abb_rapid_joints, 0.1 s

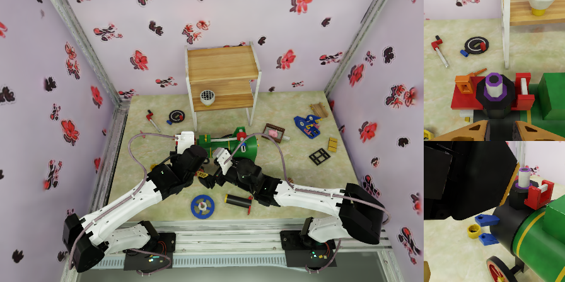R joints 60 80 43 26 4 3, 235 70 220, 55 81 -22, 82 -57 -4, 93. L joints -52 65 57 -34 -44 -28, 286 144 250, 87 4 -49, 1 -100 -5, 18. Camera -129 44 961, 53 1 -85, -1 -100 -2
T_ROB_R: MoveAbsJ [59.9,80.4,42.7,25.6,4.2,2.7], vmax, fine, tool0;
T_ROB_R: g_MoveTo 93.0;
T_ROB_L: MoveAbsJ [-51.7,65.4,57.5,-33.7,-44.1,-28.5], vmax, fine, tool0;
T_ROB_L: g_MoveTo 17.7;

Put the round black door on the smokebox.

T_ROB_L: MoveAbsJ [-51.8,65.2,59.6,-34.3,-46.5,-30.5], vmax, fine, tool0;
T_ROB_L: g_MoveTo 16.5;
